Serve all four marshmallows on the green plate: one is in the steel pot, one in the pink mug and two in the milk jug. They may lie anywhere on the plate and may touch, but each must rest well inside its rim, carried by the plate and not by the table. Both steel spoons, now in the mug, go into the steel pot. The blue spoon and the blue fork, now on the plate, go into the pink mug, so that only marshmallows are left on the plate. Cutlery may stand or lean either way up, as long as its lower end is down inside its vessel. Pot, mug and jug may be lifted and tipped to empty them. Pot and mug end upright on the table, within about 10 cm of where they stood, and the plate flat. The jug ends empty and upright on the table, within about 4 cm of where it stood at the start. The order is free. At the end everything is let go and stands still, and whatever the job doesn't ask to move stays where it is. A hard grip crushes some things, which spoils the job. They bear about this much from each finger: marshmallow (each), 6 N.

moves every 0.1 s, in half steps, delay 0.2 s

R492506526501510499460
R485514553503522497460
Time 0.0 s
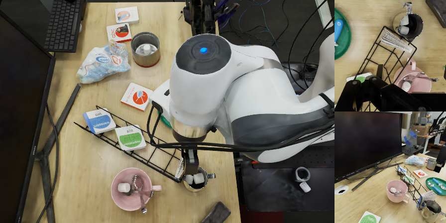C568 R514651279501599484505484401088e622540316

R476520580504532499460
R472524595506538497462
R471524592507536498471
R471526592507538498481
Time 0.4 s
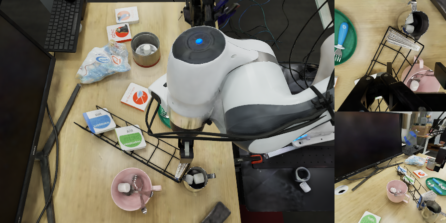C568 R512653287500599484494484401055e620540316

R470526591507538498491
R471524587507536498500
R470524591507538498500
R469524592507538498500
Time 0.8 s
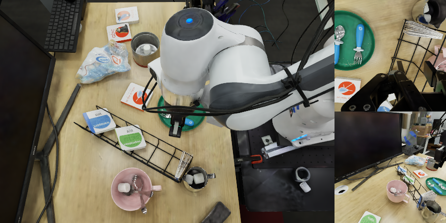C568 R509656300499599486476486404036e617540316

R469522587507536498500
R466522590508538497500
R463522592508538497500
R463520587507536496500
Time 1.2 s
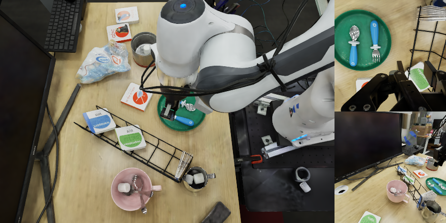C568 R506660313498599489459489409036e613540316

R462522591506538497500
R459522594507538496500
R460522590508536497500
R460522592508536497500
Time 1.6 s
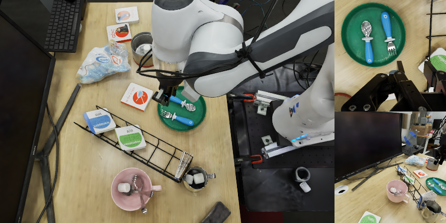C568 R502664325498600491443491418036e608540318

R459524594508538497500
R460522590506536497500
R460522592507538496500
R460524595507538496500
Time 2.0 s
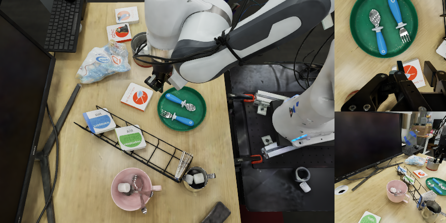C568 R499667338498600494429494429036e601541319

R462524591507536496500
R460526595508536497500
R460526598508538497500
R462524594508536497500
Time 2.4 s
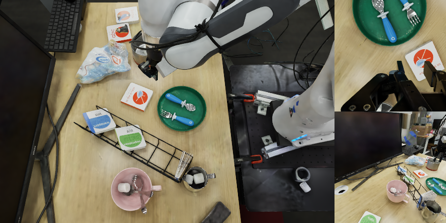C568 R495670350499600496418497443036e593543322

R460526595507532496500
R460526598506530497500
R462526594506526497500
R462528594506518497500
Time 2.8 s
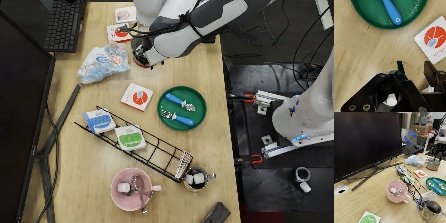C568 R491674362499600498410499457036e586546325

R460530595504510499500
R460528590501506499500
R462528591
R462528585
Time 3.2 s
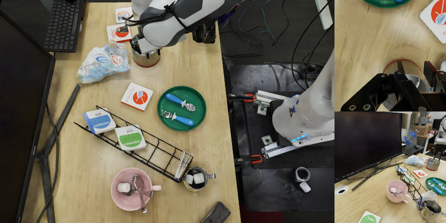C568 R488677373500600500407500464036e579549329

R466526575
R470522565
R477514544
R479512536
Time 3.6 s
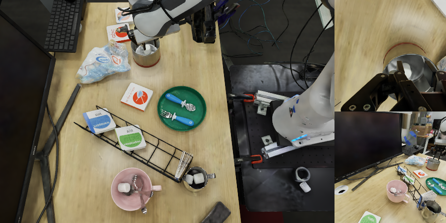C568 R485682386500600501406500465036e572554333

R482510530
R485510527
R488510527
R489510526
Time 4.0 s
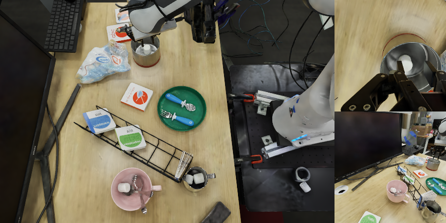C568 R483684390500600501406500465036e569556335

R489508526
R488508524
R489508523
R492504517
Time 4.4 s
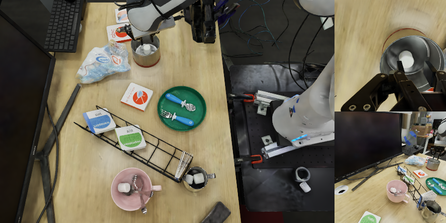C568 R482685393500600501406500465036e567558336

R493502513
R494500509
R494498506
R496498507
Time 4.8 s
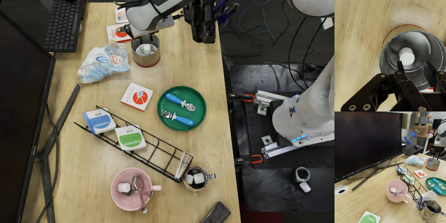C568 R481686394500600501406500465036e566559337

R497498506
R497498506
R499498504
hold
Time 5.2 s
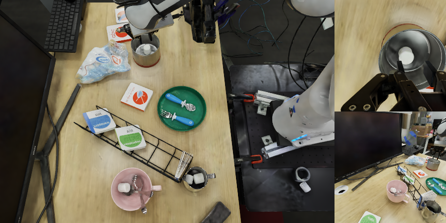C568 R481686395500600500407500464036e566559338

hold
hold
hold
hold
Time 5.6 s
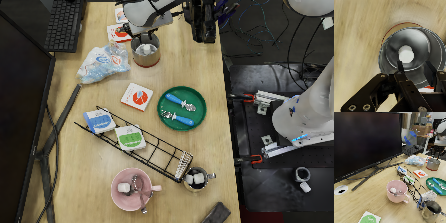C568 R480686395501600500407500464036e565560338

R501522499504504499500
R500544500507508496500
R500558500510510493500
R496566501511510494500
R492562506514508497500
R492554511513506498500
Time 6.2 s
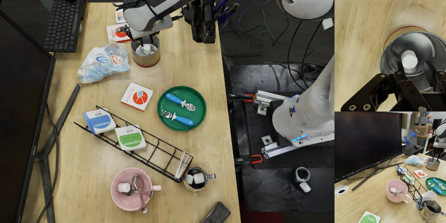C568 R482692394504600499406504466036e563562338

R493548513511506500500
R493542516510504501500
R492528514509504503500
R492516511509504503500
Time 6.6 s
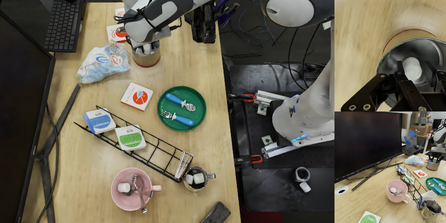C568 R482700394506600501406506467036e559566338

R492506509507504504500
R492500509507504504500
R492500509507504504489
R493500507507504504489
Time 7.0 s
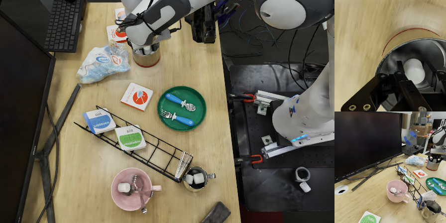C568 R482702395506600502406506467036e558567339

R496500504506502503492
hold
hold
R504502496
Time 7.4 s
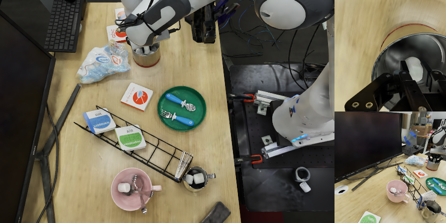C568 R480702396504600504405505469025e558568339

R504502496
R504500496
R504498499
R503498500
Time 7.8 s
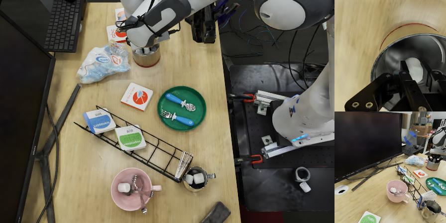C568 R481702395504600505405505469025e558568339

R501482499
R501468499
R500452497
R501438496
R504422493
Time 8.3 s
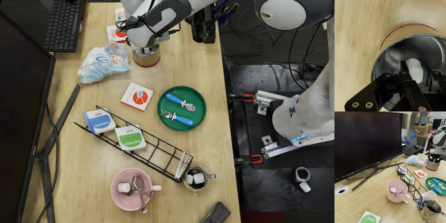C568 R480701396503600505405505468025e558567338

R510412490
R511410489
R514412489497502494500
R514436489497502494500
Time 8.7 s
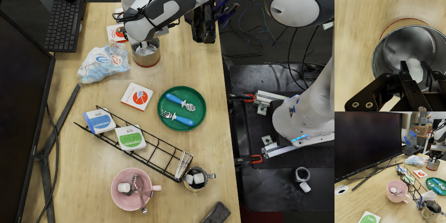C568 R479691396502600506405504468025e561563337

R513460490497502494500
R513480490
R514490491
R513492493
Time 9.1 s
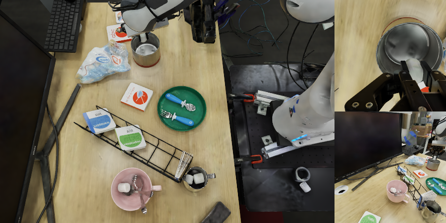C568 R479684396502600506405504469025e564560336

R513490493
R508490494
R504490496
R501492499
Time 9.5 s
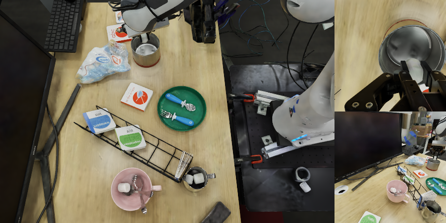C568 R480684395504600505405506469025e565560335

R500496500
hold
hold
hold
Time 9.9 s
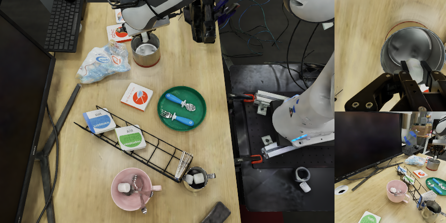C568 R481683395505600505405506469025e565559335

hold
R505482486500508500500
R514464472501516501500
R528464446500526503500
R539470423500530503500
R544482420500528503500
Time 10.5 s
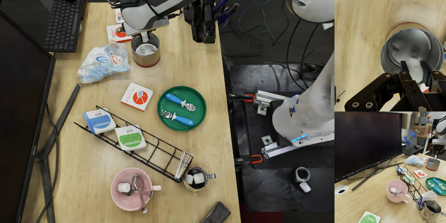C568 R481680393505600505403506476025e567558333

R551496416500528503500
R551506416500530506500
R546510427500528506500
R544514426502528507500
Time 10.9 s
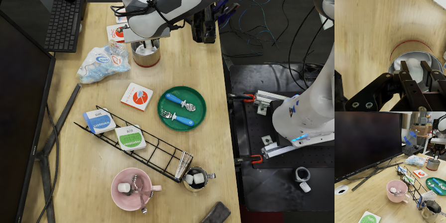C568 R487679380507600504401507490025e573553329

R543518424503530508500
R537516430503528508500
R539520426503528508500
R539522426503530508500
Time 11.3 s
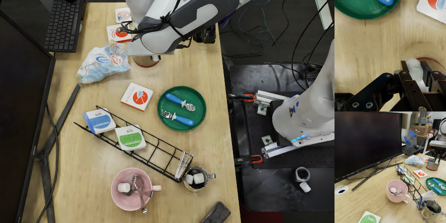C568 R493682369507600503400507505025e578550326

R534520433503528508500
R536524432502528510500
R537526427502530510500
R533524435502528510500
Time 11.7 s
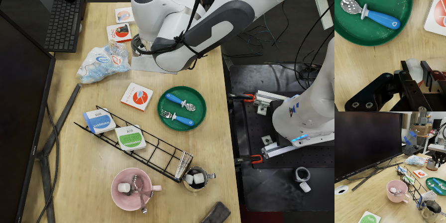C568 R498686358507600503402506519025e581548323

R533526429502528510500
R533528426502530510500
R529526433502528510500
R529532433502528510500
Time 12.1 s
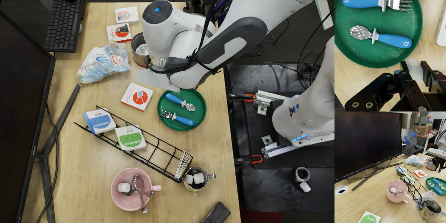C568 R504691348506600503406505534025e583547321

R526534439502526510500
R523534445502526510500
R515524462500518508500
R505524474500514508500
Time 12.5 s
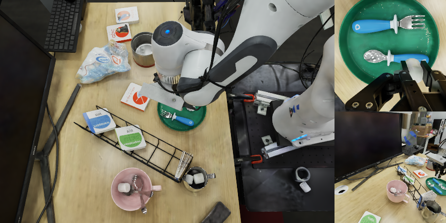C568 R509696338506600503411504546025e584546319

R500526486499512507500
R496530490499510507500
R493530490500508506500
R490532493500506506500
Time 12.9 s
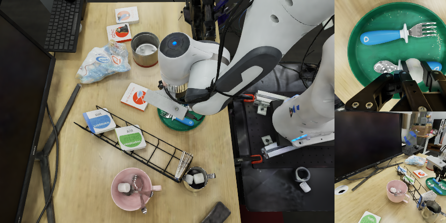C568 R511699335505600503414503550025e583547318

R487530496500506506500
R487530496500504506500
R486530497499504507500
R486530497499504507500
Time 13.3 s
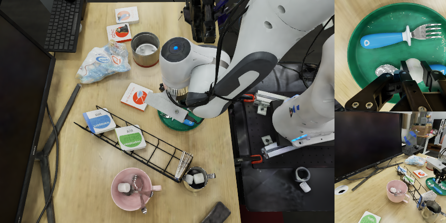C568 R512702335505600503414503552025e580548318

R486526497499502507500
R486520500499502504513
R487514502499500504513
R484510502499500504509
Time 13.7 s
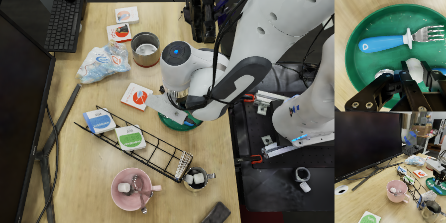C568 R512705334505600503415502553028e578549317

R484508502499500507500
R484508502499500507500
R487508502
R493508504
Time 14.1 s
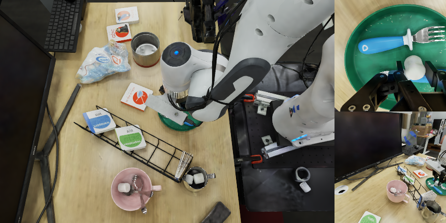C568 R511705334503600503415501553037e577549317

R496504504
R497500503
hold
hold
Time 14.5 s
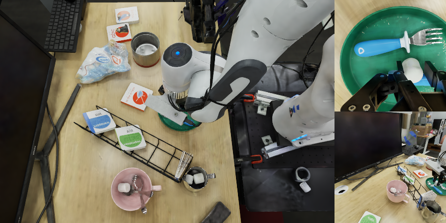C568 R511707334502600503415500553037e576550317

hold
hold
hold
hold
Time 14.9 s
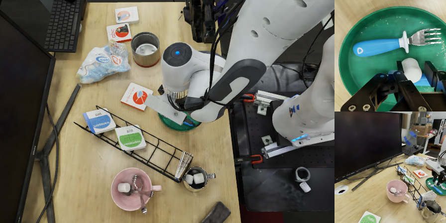C568 R510706334502600503415500553037e577550317

hold
R500476500
R500452500
R494426480500490500500
R494404460500480497500
R491406438500472497500
R488416424500470497500
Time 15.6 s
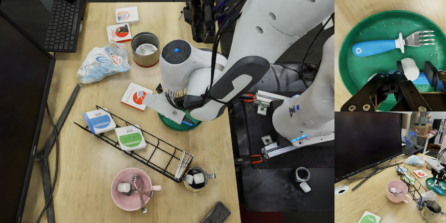C568 R508701333501600503413499549037e580548317

R492436428500474497500
R491450427501472496500
R489458425501472496500
R488464432501474496500
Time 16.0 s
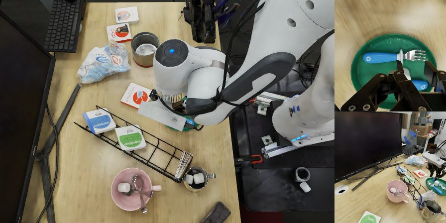C568 R504691321499600502407499537037e588545316

R485464429501472496500
R483466425503472494500
R485468432503474494500
R482470427503472494500
